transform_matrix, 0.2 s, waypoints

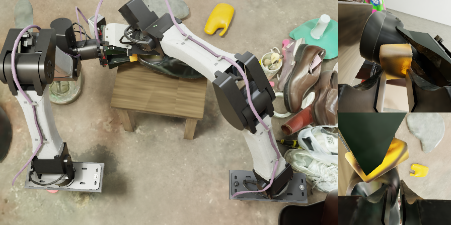R 383 66 366, 36 31 -88, 92 0 38, 13. L 351 122 369, 26 -96 -9, 25 -2 97, 30. Camera -115 -15 1292, 30 2 -95, 5 -100 0
right matrix: -0.121 0.924 0.362 0.383 0.951 0.003 0.310 0.066 0.286 0.382 -0.879 0.366; gripper: 0.013
left matrix: 0.933 0.245 0.262 0.351 0.276 -0.023 -0.961 0.122 -0.230 0.969 -0.089 0.369; gripper: 0.030

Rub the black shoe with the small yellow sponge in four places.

right matrix: -0.142 0.931 0.336 0.376 0.939 0.020 0.342 0.077 0.312 0.364 -0.877 0.364; gripper: 0.000
left matrix: 0.926 0.252 0.280 0.367 0.302 -0.052 -0.952 0.123 -0.225 0.966 -0.124 0.362; gripper: 0.018
